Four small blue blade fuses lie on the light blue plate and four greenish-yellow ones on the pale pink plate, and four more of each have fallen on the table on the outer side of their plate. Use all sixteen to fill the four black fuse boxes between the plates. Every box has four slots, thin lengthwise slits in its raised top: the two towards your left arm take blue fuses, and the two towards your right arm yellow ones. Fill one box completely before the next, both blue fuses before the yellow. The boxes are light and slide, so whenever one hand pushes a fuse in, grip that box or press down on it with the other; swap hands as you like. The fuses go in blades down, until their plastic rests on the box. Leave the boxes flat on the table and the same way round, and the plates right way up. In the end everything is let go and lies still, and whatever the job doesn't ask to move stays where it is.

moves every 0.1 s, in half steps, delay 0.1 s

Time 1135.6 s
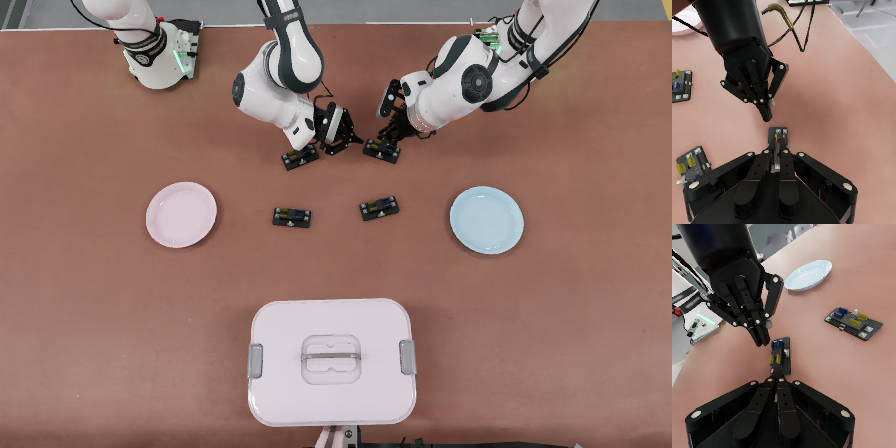C570 R512745398576565504469541414000e426617471 L526739400457587526536490593010e628601426

R403428497504502499540 L546414475497500497540
R393432499504504499540 L553424472497498495540
R396436501503502497540 L555442471494498493540
R403444505502502498540 L550460475495498495540
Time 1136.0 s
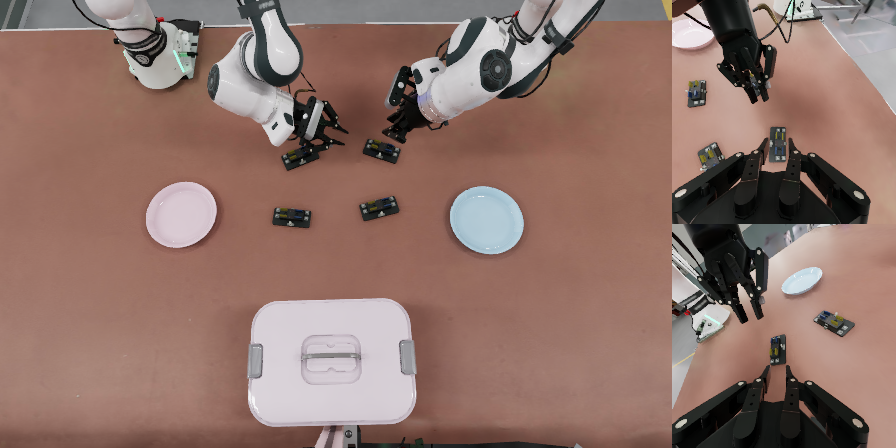C570 R500737396575566504467542415034e418609470 L530727398457586527537490592041e632597436

R407448505499500496540 L538468479495498497540
R408452502499500496536 L528470479496498501531
R410452502499498496523 L524468478496500501519
R412452499499498496510 L514468478497498503507
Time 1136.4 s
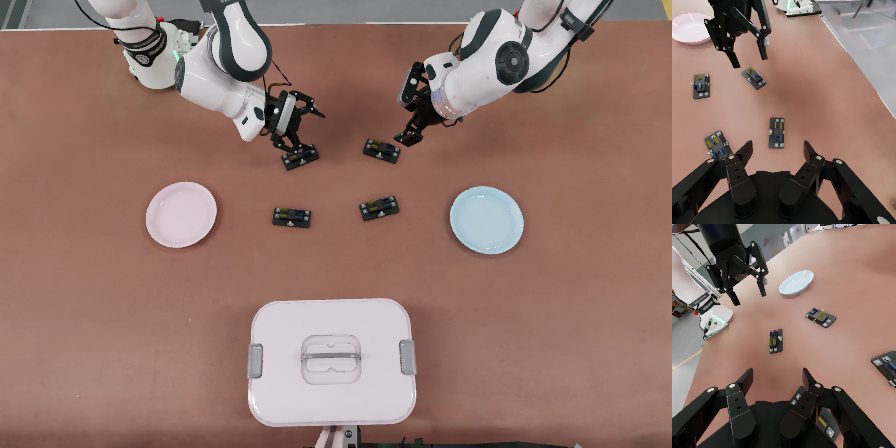C570 R486731395575567504466542416085e403600465 L537724396460588526536489592086e634594442

R413450497499498494500 L506466482
R420450498498500492500 L499466486497498507500
R428450500500500490500 L495468489499498506500
R441450501499498488500 L492470490499496506500
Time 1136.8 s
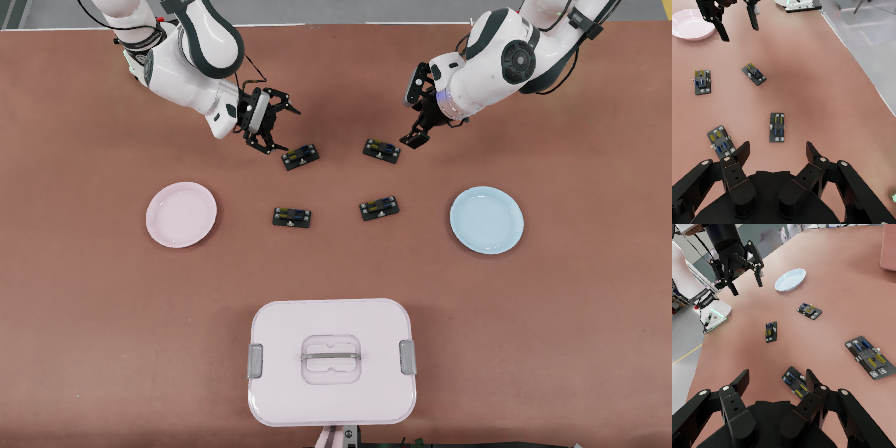C570 R470727394572569503465541416089e379594453 L540723395461589526537489592089e636594444

R452450496499498486500 L490472490499496506500
R465454489497500488500 L489474488497496507500
R472460484496502491500 L489474488497498507500
R476468483495504497500 L491474488497498507500
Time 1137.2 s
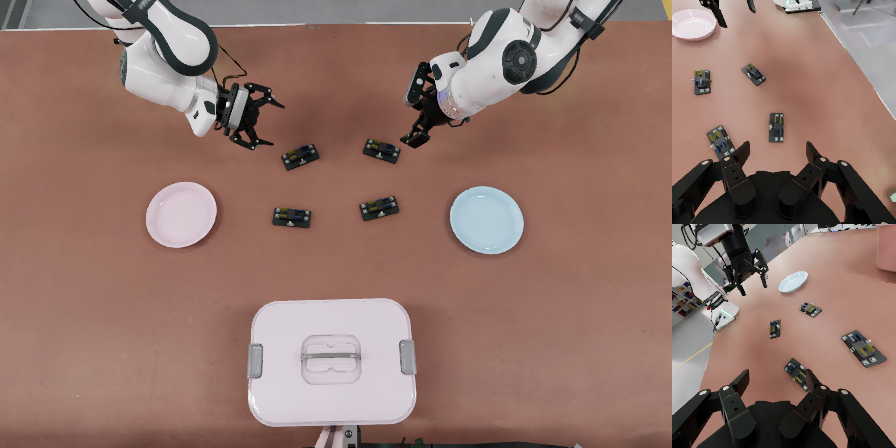C570 R463723396575565506469544416089e358595444 L540723395461588526537489592089e636594443

R478476482494504499500 L491474488497498507500
R478478482494504501500 L491474488497496507500
R479480480496504501500 L489474488497496507500
R483480479496506501500 L489474488497496507500
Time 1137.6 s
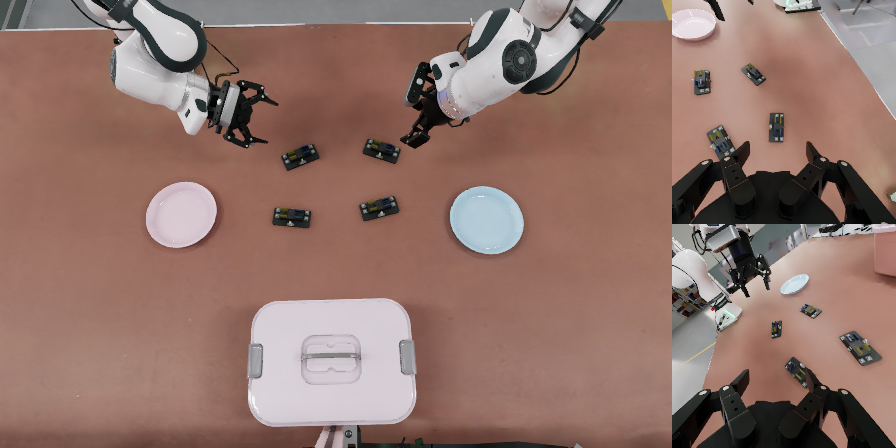C570 R460721396576564507470544415089e351596443 L540723395461588526537489592089e636594443

R483480477496506501500 L489474488497496507500
R483478477496506501500 L489474488497498507500
R483480479496506501500 L491474488497498507500
R487480478496506501500 L491474488497498507500
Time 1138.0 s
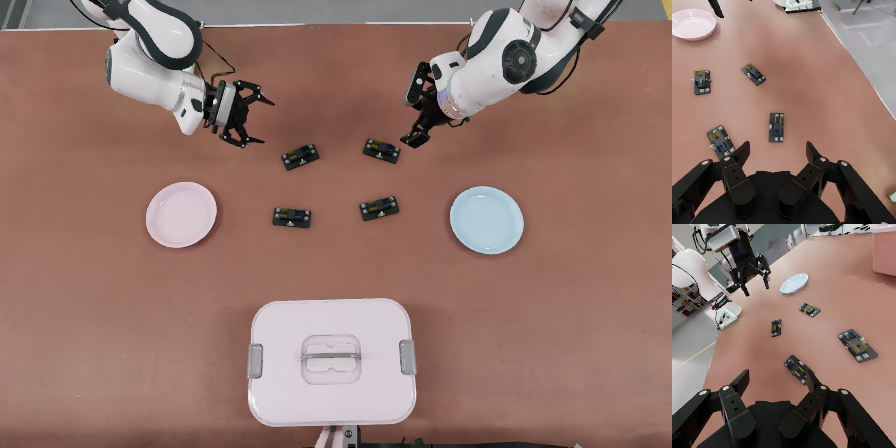C570 R458721396576565507470544415089e348596444 L540723395461588526537489592089e636594443

R491482479496506501500 L489474488497496507500
R495482479496506501500 L489474488497496507500
R495484479496506501500 L489474488497496507500
R495484479494506501500 L489474488497496507500
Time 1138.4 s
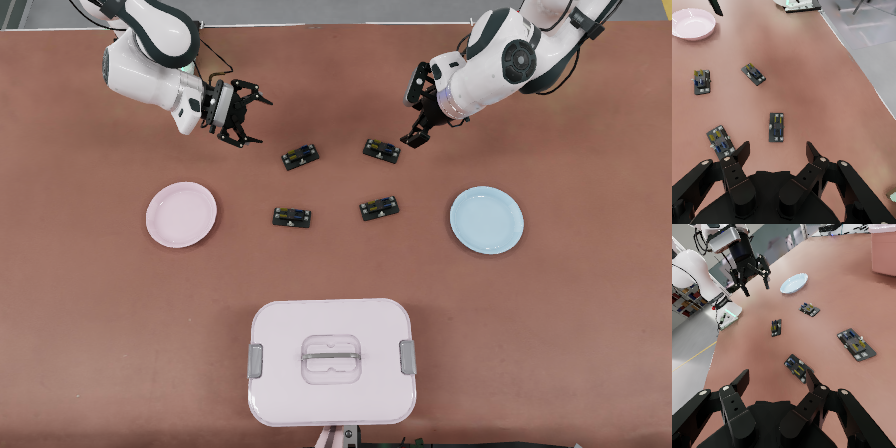C570 R457721396576565507470544416089e347596444 L540723395462589526537489592089e637594443

R495484479494506501500 L491474488497496507500
R495484479494506501500 L489474488498498509500
R495484479496506499500 L489478488497498507500
R495484479496506499500 L492480490497498507500
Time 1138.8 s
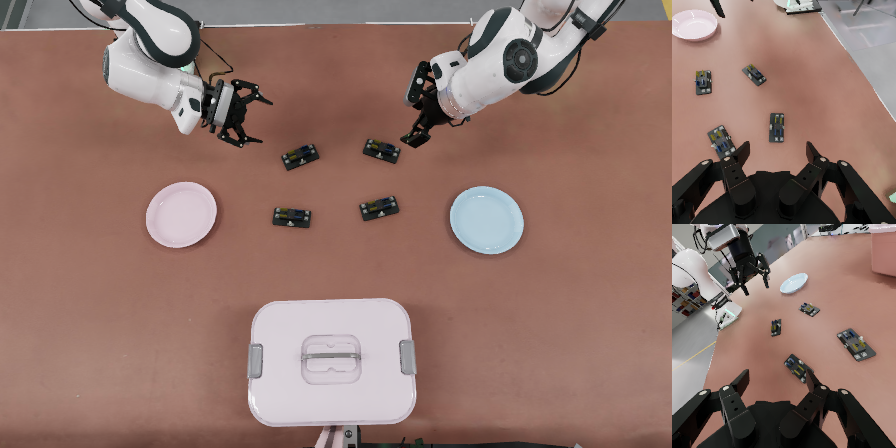C570 R457721396576565507470544415089e347596444 L540722395461588526536489593089e638594443

R495484479496506499500 L492482490497498505500
R495484477496506499500 L493482489497498505500
R495484477496506499500 L493482489497498505500
R495484477496506499500 L493482489497498505500
R495484477496506499500 L492482490497498505500
R495484477496506499500 L492482490497498505500
R497484478496506499500 L492484490497498507500
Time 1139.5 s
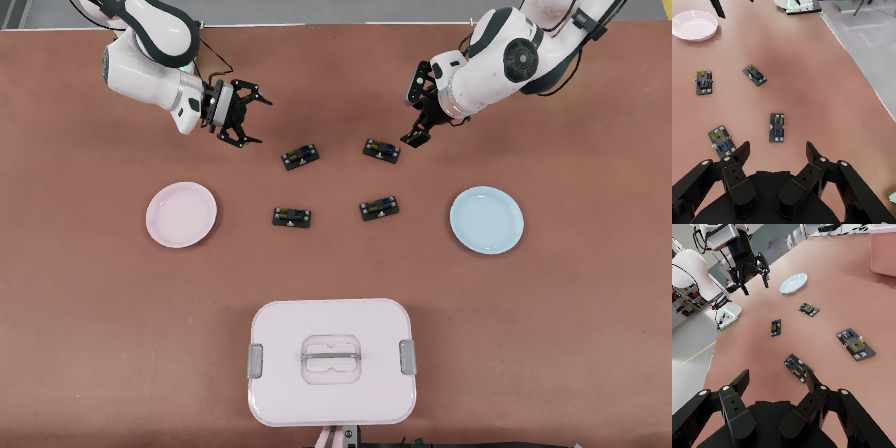C570 R457720395576565506469544416089e346597444 L540721395461588526536489593089e638594443

R501486485 L492486490497498505500
R502490491 L493488489
R503496495 L493490489
L493490489
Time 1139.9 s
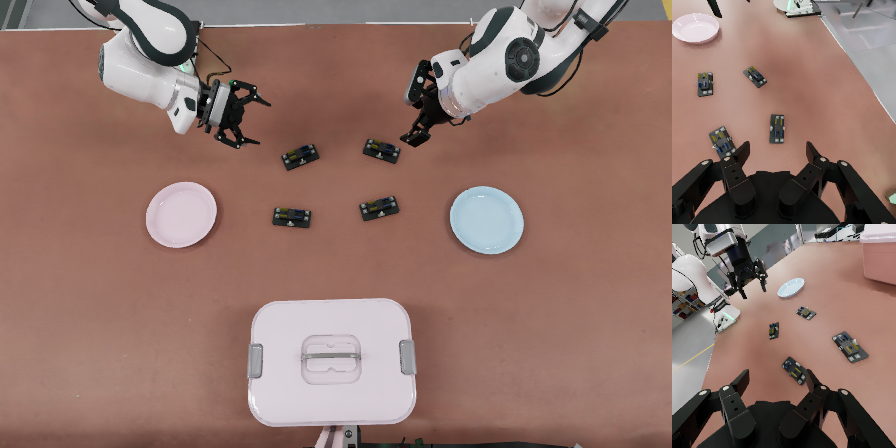C570 R457719393577564504468543416089e345597445 L540721395460588526536489593089e639595443

L494490491
L493490489
L493490489
L494490491
L494490491
L494490491
L494490491
L494490491
L494490493
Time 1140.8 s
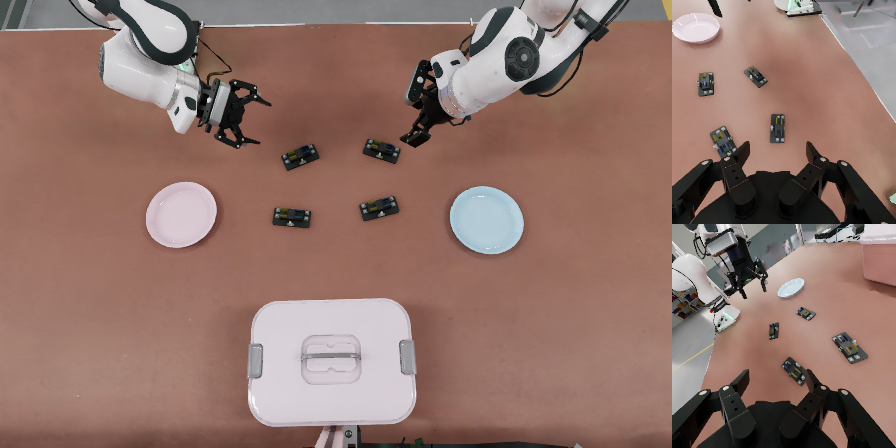C570 R457718393577564504468543415089e345597445 L540721394460588525536490593089e640595442

L495492495
L498496498
hold
hold
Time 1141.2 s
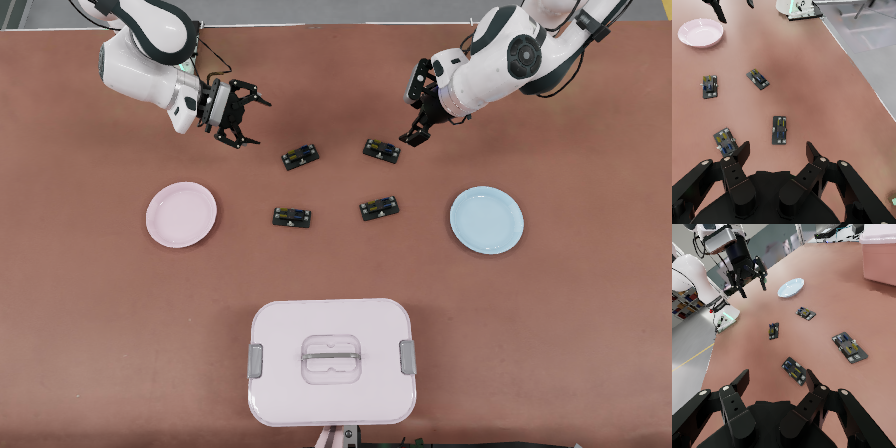C570 R457718393577564504468543415089e345597445 L539719394459588525536491593089e641595442

L502504498
L502504498
L502504498
L502504500
L502504500
L502504500
L502502500
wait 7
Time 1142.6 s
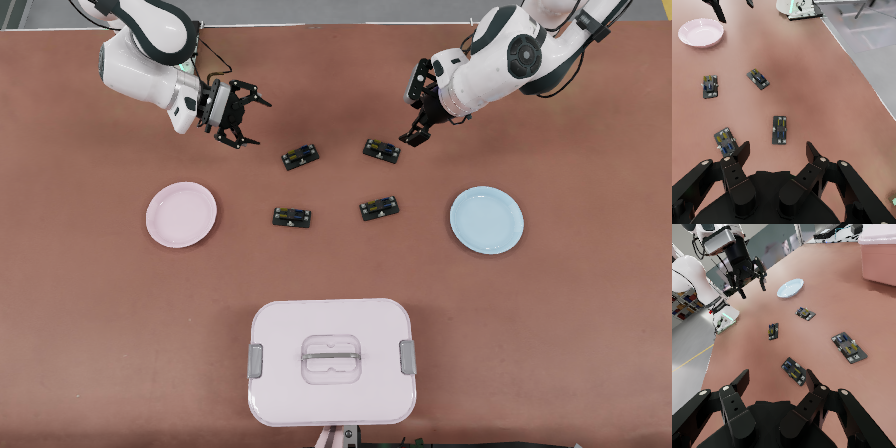C570 R457718393576564503468543416089e345597445 L539719393459588524535491593089e641595442

hold
hold
hold
hold
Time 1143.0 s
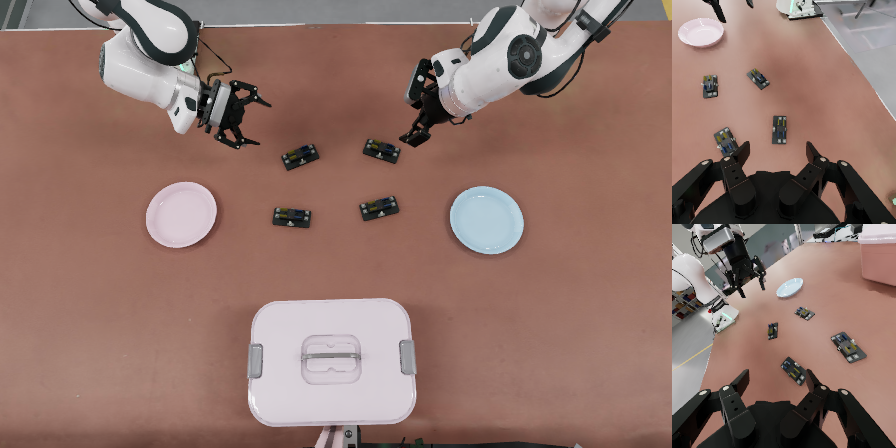C570 R457719393576565503467542416089e346597445 L539719393459588524535491593089e641595442

hold
hold
hold
hold
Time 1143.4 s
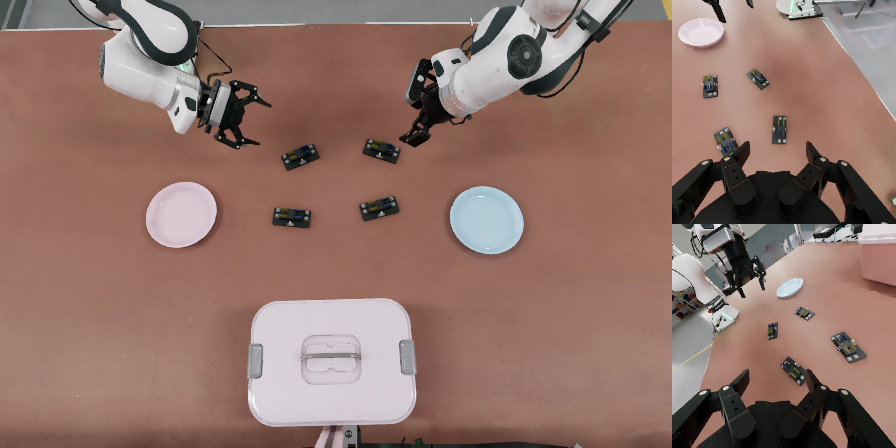C570 R457719393576565503467542416089e346597445 L539719393459588524535491593089e641595442

hold
hold
hold
hold
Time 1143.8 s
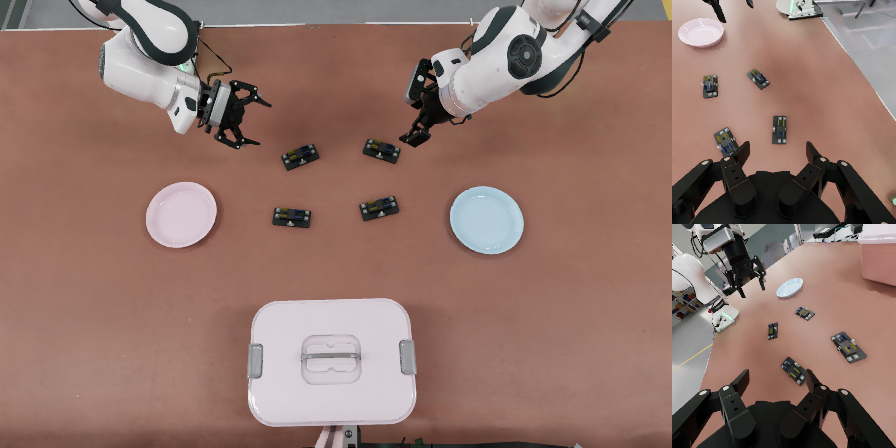C570 R457719393576565503467543416089e346597445 L539719393459588524535491593089e641595442

hold
hold
hold
hold
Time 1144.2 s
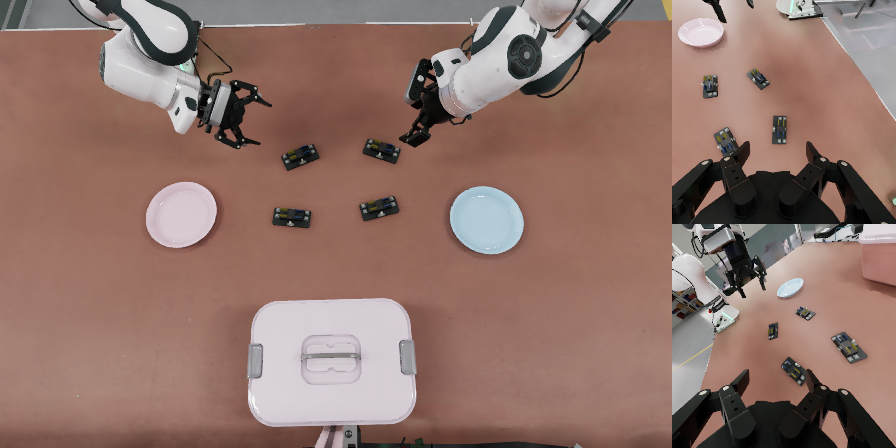C570 R457719393576565503468543416089e346597445 L539719393459588524535491593089e641595442

done
